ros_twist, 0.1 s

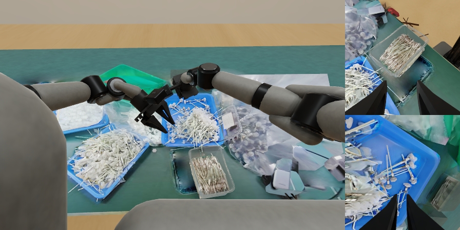R 640 28 150, 37 18 -91, 79 46 41, 11. L 413 76 212, -40 -71 -58, -81 57 -14, 36. Base. Camera 64 61 621, 70 0 -72, 0 -100 0

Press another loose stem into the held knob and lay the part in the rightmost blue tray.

right_twist: {linear: {x: 0.000, y: -0.003, z: -0.001}, angular: {x: 0.00, y: 0.00, z: 0.00}}
right_gripper: {position: 0.012}
left_twist: {linear: {x: 0.000, y: 0.000, z: 0.000}, angular: {x: 0.00, y: 0.00, z: 0.00}}
left_gripper: {position: 0.036}
cmd_vel: {linear: {x: 0.000, y: 0.000}, angular: {z: 0.00}}
